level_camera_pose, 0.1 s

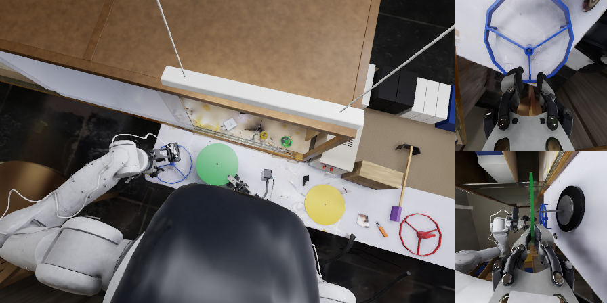R 8 945 68, -71 5 71, 4 100 -4, 5. L -268 976 117, 17 98 4, 24 0 -97, 24. Camera 1027, 0 98 18, 100 0 0
R502736267429505571504600496005 L433744279517598504524500403024

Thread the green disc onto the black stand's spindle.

R502736267429505570504600497000
